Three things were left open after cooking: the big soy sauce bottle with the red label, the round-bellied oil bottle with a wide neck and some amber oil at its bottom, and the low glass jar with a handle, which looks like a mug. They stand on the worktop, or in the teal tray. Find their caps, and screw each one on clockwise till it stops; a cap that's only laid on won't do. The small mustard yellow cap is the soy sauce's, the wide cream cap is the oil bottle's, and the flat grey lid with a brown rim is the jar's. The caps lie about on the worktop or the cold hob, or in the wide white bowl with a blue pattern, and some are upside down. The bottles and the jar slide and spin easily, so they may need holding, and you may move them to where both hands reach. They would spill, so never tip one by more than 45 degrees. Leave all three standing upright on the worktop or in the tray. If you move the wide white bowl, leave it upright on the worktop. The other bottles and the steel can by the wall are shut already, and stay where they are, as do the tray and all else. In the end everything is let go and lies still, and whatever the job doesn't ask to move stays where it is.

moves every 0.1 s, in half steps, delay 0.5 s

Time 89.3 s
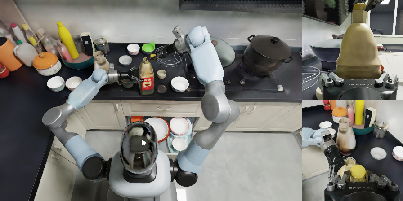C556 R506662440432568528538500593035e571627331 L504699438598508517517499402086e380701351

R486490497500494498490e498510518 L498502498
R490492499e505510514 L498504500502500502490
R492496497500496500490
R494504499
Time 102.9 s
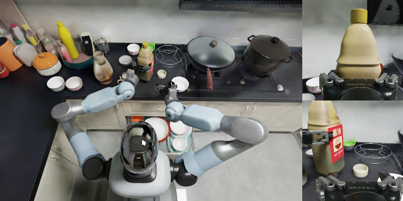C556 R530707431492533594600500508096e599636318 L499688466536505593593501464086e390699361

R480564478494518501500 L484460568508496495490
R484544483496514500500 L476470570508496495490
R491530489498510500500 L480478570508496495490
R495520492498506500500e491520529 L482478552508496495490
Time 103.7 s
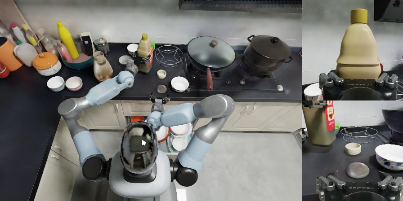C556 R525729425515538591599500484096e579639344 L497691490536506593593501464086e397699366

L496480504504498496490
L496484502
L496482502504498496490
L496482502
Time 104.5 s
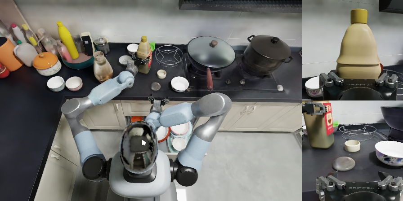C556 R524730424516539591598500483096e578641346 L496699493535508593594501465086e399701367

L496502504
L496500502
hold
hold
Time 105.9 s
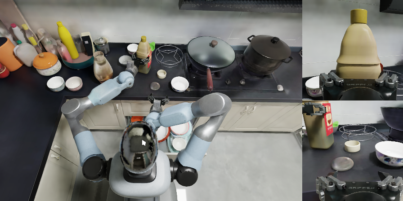C556 R524730424516539591598500483096e578641346 L496699493535508593594500465086e399702367

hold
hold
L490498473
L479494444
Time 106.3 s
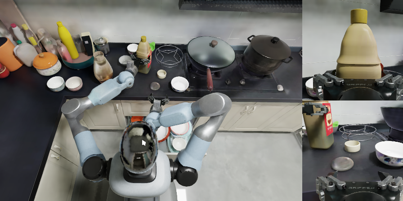C556 R524730424516539591598500483096e578641346 L495699493534508594594500466103e398702366

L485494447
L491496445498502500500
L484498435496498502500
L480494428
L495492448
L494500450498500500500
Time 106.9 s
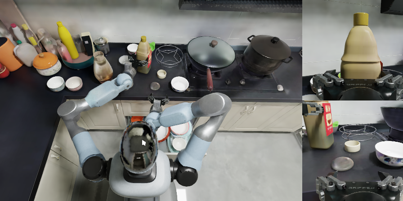C556 R524730424516539591598500483096e578641346 L492698486534508594594500466103e393702363

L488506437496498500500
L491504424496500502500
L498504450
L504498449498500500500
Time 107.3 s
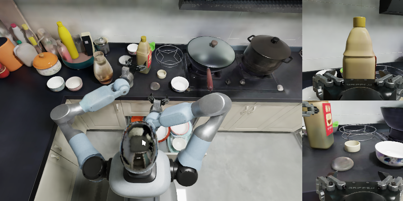C556 R524730424516539591598500483096e578641346 L488698474533510594595500467103e386702357

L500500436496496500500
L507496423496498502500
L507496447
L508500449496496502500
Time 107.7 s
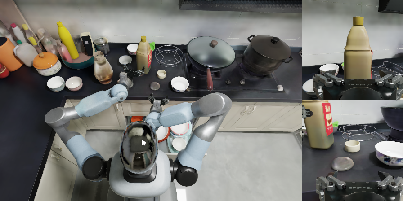C556 R524730424516539591598500483096e578641346 L486700463531513594595500469103e381702353

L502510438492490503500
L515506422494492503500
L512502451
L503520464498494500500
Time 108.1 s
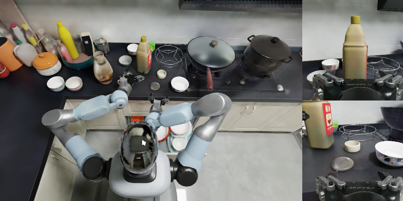C556 R524730424516539591598500483096e578641346 L486700451529516594596500471103e380701351

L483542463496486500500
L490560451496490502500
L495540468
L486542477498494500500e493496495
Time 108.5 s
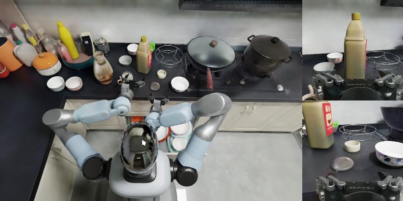C556 R524730424516539591598500483096e578641346 L486702440522521595597500478103e381700353

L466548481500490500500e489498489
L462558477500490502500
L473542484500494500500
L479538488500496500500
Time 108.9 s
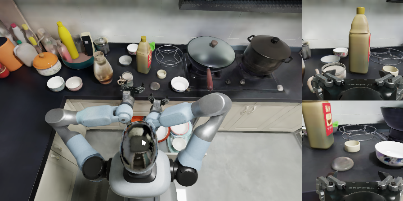C556 R524730424516539591598500483096e578641346 L483710433514522597599500486103e382702354

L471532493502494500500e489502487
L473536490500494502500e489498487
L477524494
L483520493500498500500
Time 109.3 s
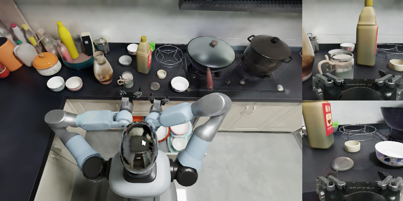C556 R524730424516539591598500483096e578641346 L476719430507521597600500493103e380703352

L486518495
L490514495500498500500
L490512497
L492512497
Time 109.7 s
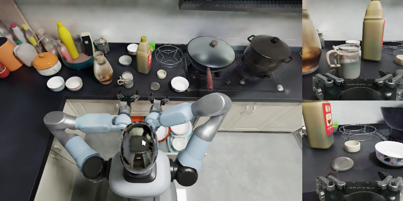C556 R524730424516539591598500483096e578641346 L470724429503519598600500497103e378704350

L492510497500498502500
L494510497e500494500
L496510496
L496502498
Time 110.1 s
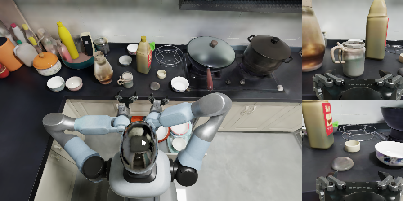C556 R524730424516539591598500483096e578641346 L468727428501519598600499499103e377705348

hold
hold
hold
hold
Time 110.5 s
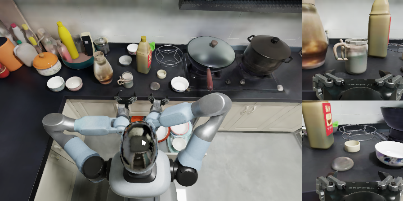C556 R524730424516539591598500483096e578641346 L466729428500519598600500500103e376706347

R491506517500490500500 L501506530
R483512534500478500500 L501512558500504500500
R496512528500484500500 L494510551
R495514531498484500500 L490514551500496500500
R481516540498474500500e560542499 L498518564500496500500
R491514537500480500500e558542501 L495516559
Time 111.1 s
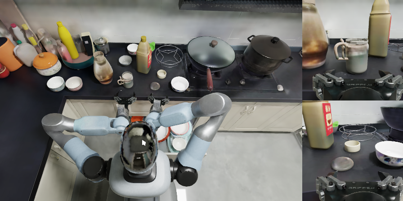C556 R522730426513539591599500486096e580642346 L467729429502519598600500498103e376705347

R494522541500482502500 L493514555
R486522549500478500500 L497516554
R502520540498488500500 L494514545
R501514534 L495510529
